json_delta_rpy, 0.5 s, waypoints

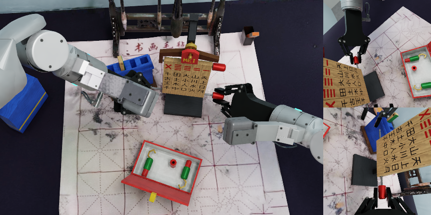R 505 -95 99, 62 62 -48, 69 -15 71, 15. L 490 60 120, -2 -62 -78, -83 45 -33, 22. Camera 164 52 808, 41 -3 -91, -6 -100 0

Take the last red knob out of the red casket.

{"right": {"rotation": {"roll": 0.1, "pitch": 0.0, "yaw": 0.0}, "grip": 0.00}, "left": {"position": {"x": -40.6, "y": -10.3, "z": -19.4}, "rotation": {"roll": 14.9, "pitch": -17.5, "yaw": -27.6}, "grip": 0.32}}
